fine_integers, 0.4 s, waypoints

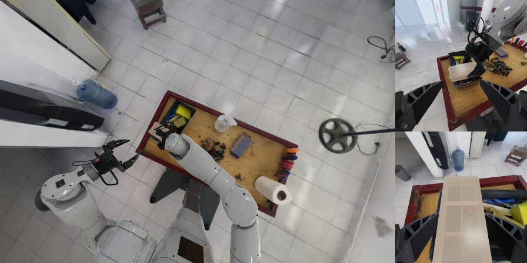R 375 335 111, 7 57 -82, 99 -13 0, 79. L 253 414 243, 76 -31 -57, -38 -93 0, 90. Camera 374 115 853, 14 7 -99, 41 -91 0
37520,33452,11111,-20050,-17637,-6275,7896,25278,41447,24319,25872,-5109,13527,8980

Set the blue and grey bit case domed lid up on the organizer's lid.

37554,33459,11116,-20048,-17651,-6273,8979,25277,41447,24319,25872,-5109,13527,8980
